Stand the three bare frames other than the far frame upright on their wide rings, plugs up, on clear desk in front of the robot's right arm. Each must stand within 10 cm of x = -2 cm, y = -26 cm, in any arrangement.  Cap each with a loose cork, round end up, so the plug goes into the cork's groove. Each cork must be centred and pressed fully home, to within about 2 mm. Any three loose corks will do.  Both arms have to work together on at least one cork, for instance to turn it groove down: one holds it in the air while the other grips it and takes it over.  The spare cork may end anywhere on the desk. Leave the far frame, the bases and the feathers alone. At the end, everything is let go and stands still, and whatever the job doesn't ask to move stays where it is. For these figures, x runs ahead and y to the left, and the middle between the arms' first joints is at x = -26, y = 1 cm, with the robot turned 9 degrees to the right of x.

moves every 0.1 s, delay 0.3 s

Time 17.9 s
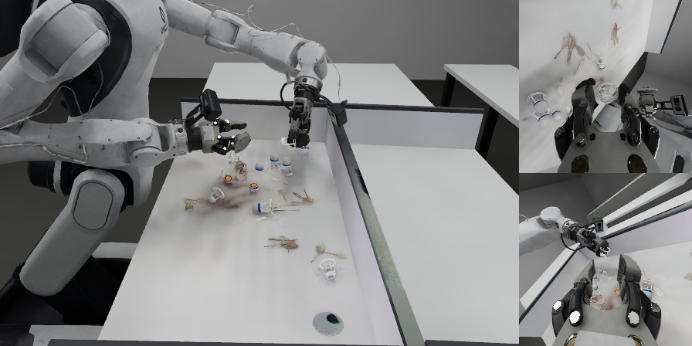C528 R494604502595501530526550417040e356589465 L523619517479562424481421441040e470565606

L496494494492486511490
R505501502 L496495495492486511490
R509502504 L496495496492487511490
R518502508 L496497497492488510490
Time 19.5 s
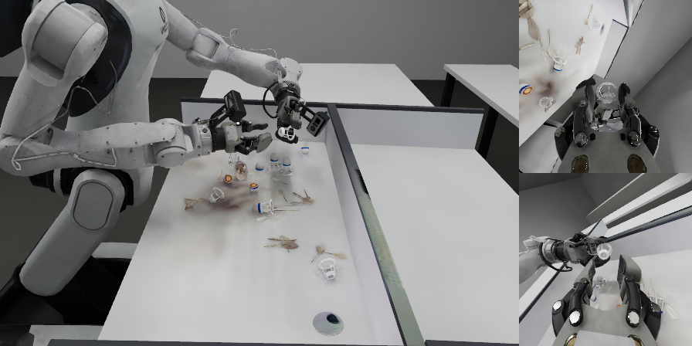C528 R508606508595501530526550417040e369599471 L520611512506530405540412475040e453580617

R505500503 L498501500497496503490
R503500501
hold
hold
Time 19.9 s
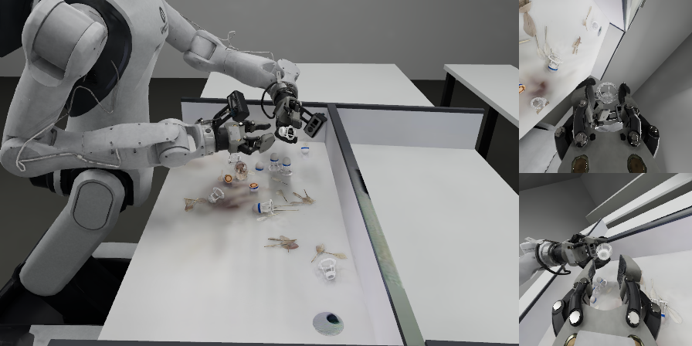C528 R509607508595501530526550417040e371600471 L520611511509527404545413480040e451582618

hold
R505501504501500499500
R509501507501501498500
R508500506
R507500505
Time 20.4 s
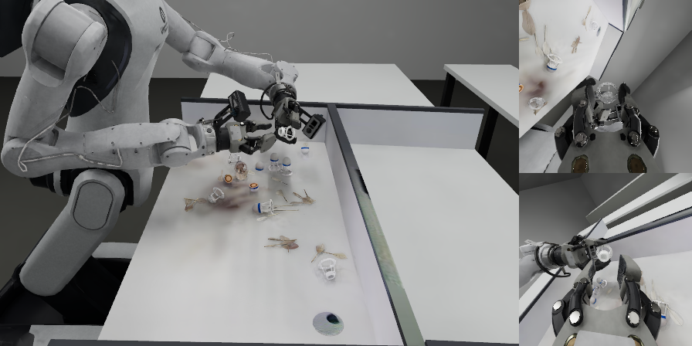C528 R510607509595500530526550417040e372601472 L520611512510527404545413480040e451583618

R506500504500501499500
R506500505501501498500
R506501504
R505500504
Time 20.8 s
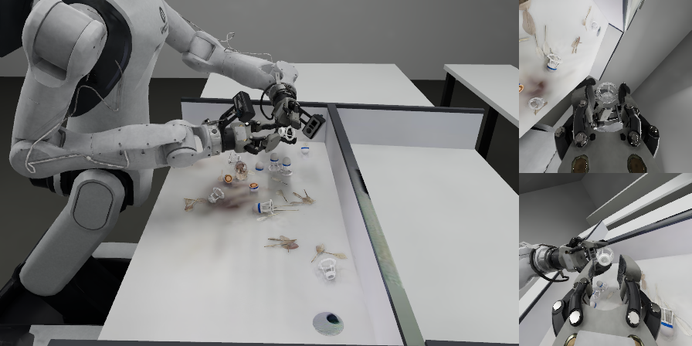C528 R513607511596498529526550417040e375602474 L520612512510527404545413480040e451583618

R505499503
R505500503
R503501502500500499460
R501500501500500499460
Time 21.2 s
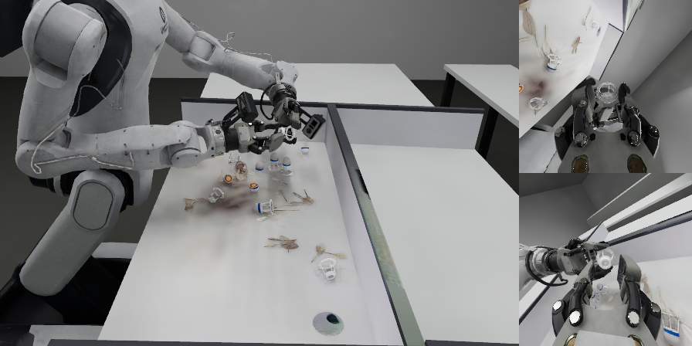C528 R516608512596497528526550418040e377603475 L520612512510527404545413480040e451583618

R500500501500500500474
R500500500499500500478
R500500500499500500478
R500500499500500500478
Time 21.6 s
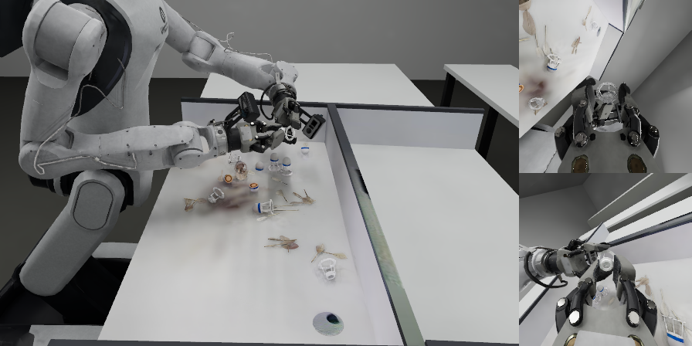C528 R516608513596496528527550418023e378603475 L520612512510527404545413480040e450583618

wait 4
L500500500500500501514
L500500500500500501514
L501500500500500500511
hold
L502500502
L502500504
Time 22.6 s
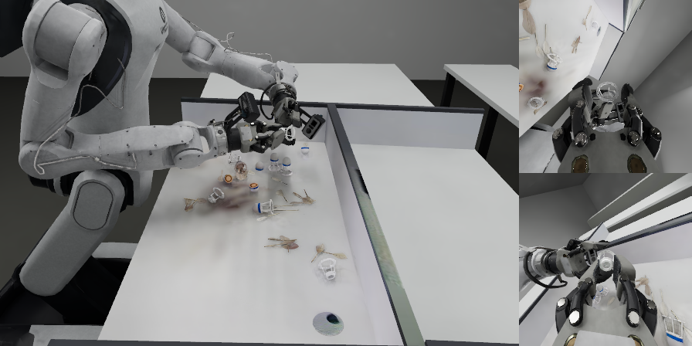C528 R516608513596496528526550418023e378603475 L520612512510527404546413480052e451583618

R498500500 L506501510
R497500499 L510501516
R492499498e494498492 L510503518503497502500
R489498496e490497491 L507505517506496504500
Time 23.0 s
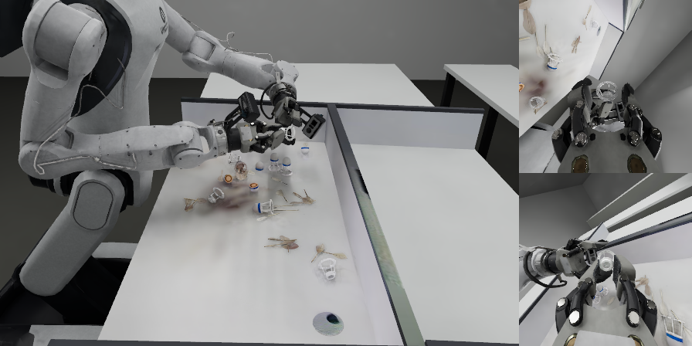C528 R516607512596496528526550418023e377603475 L520611513509527404546413480052e451582619

R486501494497498503490 L499506509509495508500
R486503492495497506490 L494507502511493510500
R490506488491495509490 L487508498512493510500
R493509488488494511490 L485512498512492510500
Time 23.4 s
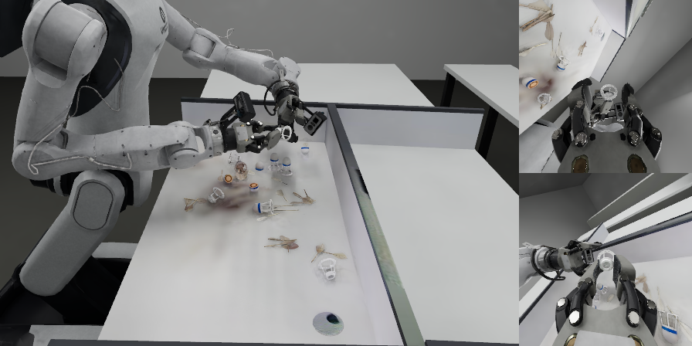C528 R512607511596498529527549417023e375602471 L523614520512536408554419476052e450581621

R494510484487494511490 L483514498511493510488
R494512482488493511490 L480515497511493511488
R494514477488493511490 L478517496511493511492
R493515475487493511490 L475518495511493511500e495507496
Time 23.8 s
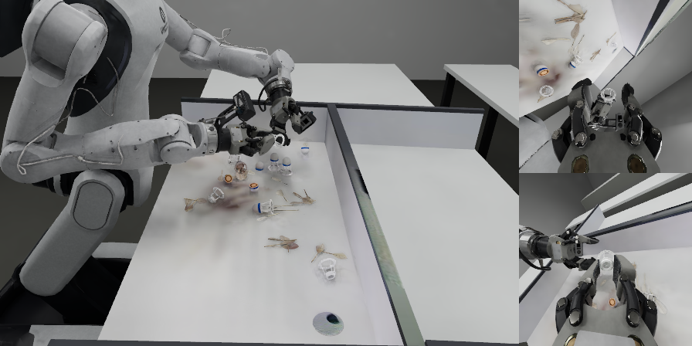C528 R508613505590521537527539412023e373602464 L517621520516557419571436469044e446583621

R492517473488494511490 L476519496511493510500e501498501
R492518472488494510490 L477521499512494509500
R495512480492496506490 L484514499508496506500
R495512480493496506490 L485510496506497506500e506496499
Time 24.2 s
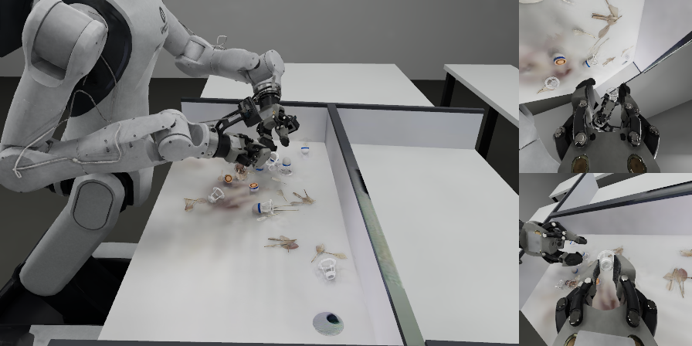C528 R504620496582541540530530409023e375603456 L509627519514570430582452469040e444586619

R492518476492495508490 L486512498508495508500e511493499
R494517474491496507490 L488512500509496506500
R492519475490495509490 L488511498509496507500
R491521473489494510490 L486511497510494509500e517491493
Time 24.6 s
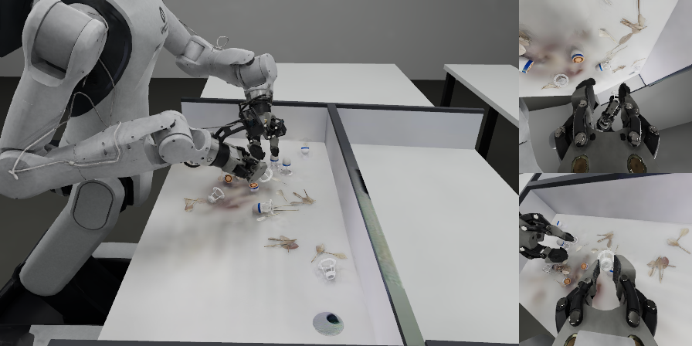C528 R501627487574554540534522408023e377602449 L502633519511579440589466471040e446586618

R495514479492496507490 L492508498507496506500e518487498
R495513481492496508490 L495510502509496506500
R493517479489494510490 L493515503512493509500
R494516477487493511490 L492514498510495508500
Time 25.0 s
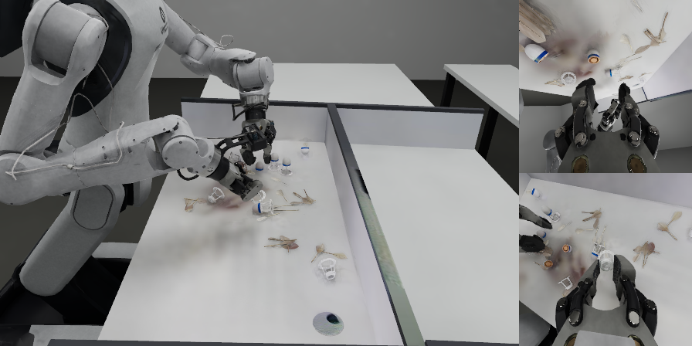C528 R497634477563568537538514408023e381602441 L497636518505586450594479474040e451584615

R494514480488493512490 L495513499507496506500e514493490
R497514485489493511490 L498510500504498503500e511491497
R499514490490494509490e527493474 L501506502
R499511494492495507490e523490473 L500504501
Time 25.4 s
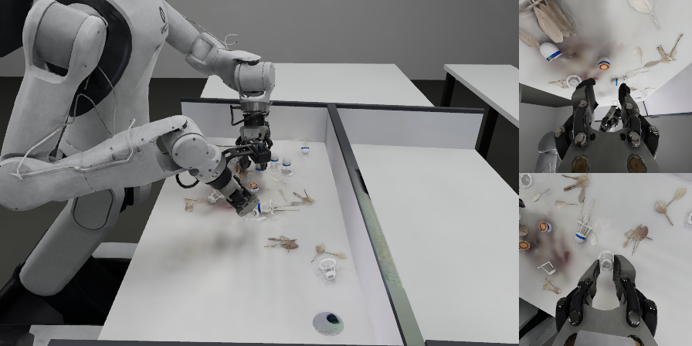C528 R493641469547583529545506411023e389601433 L494642518498593462598494480040e455582611

R499511494494496505490 L500503500
R500510497497497504490 L500502500
R499508498497498503490e511493486 Le504494502
R500507498497499502490e511490483 Le505493502
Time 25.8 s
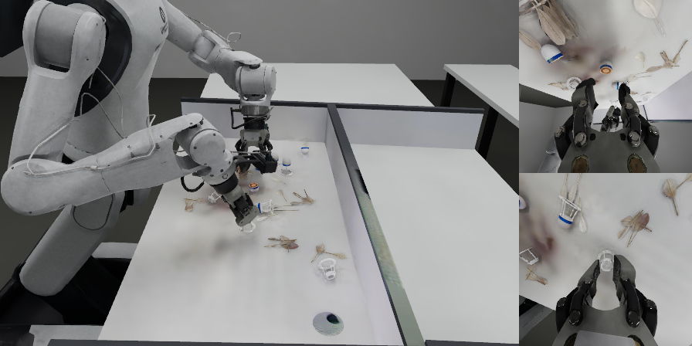C528 R493646465536591522550501413023e397599425 L494643519498593464598494480040e458580611

R499507497497498502490 L501501503
R499507500 L500501502
R500507501e506493490
R500505501e507491487
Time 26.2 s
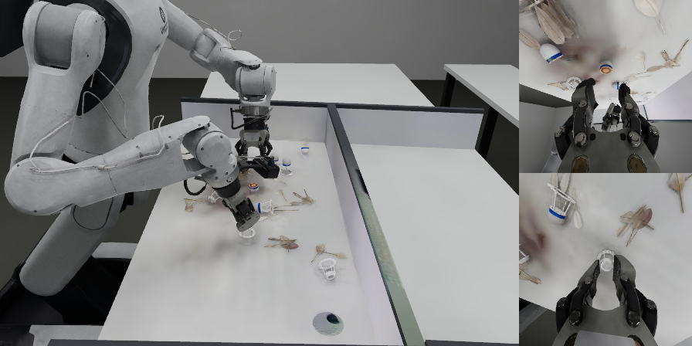C528 R493649464532593519552499415023e401596420 L494643519498593464598494480040e459579611

R500502498
R500501500
hold
hold
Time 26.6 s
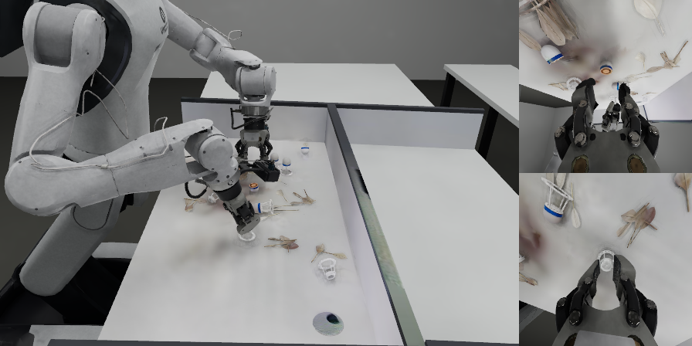C528 R493650464532593519552499415023e402594418 L494643519498593464598494480040e459579611

hold
R500504500
R500506500
R499507500
R499505501e503494492
R499505501e505493491
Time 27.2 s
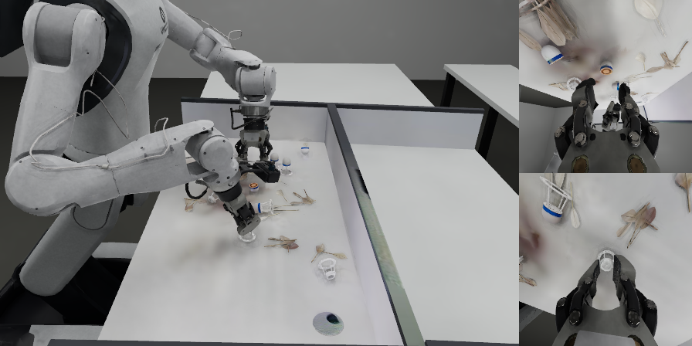C528 R493652464532593519552499415023e403594417 L494643519498593464598494480040e459579611

R500504498
R499503500
R499503500
R499504500
